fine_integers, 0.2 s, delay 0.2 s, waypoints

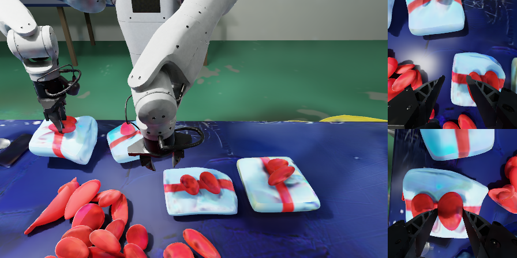R 290 -257 115, 6 2 -100, 97 25 6, 48. L 458 70 109, -26 -2 -97, -25 97 5, 52. Camera 968 153 597, -81 0 -59, -1 100 0
29045,-25675,11493,18977,24574,834,4804,45800,7023,10859,3782,-28562,-213,5152

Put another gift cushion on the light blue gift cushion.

29517,-23697,16682,22305,21824,1320,544,45741,7004,10844,3799,-28564,-216,5252
